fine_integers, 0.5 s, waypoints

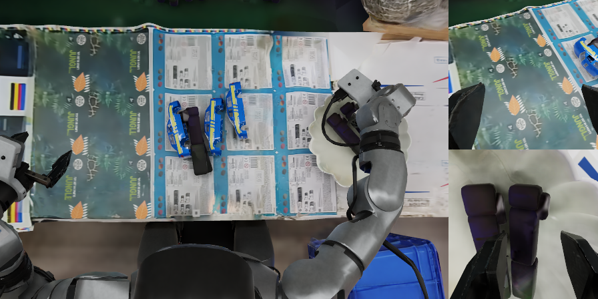R 320 -340 61, 9 -8 -99, 64 -76 12, 44. L 228 279 198, 73 -33 -60, -37 -93 6, 80. Camera 143 3 872, 12 -5 -99, 0 -100 5
31998,-34045,6112,28488,10362,870,4431,22757,27864,19773,25914,-4550,12662,7980

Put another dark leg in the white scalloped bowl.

31717,-32677,13274,27759,12451,932,4940,22759,27864,19787,25914,-4557,12669,7980
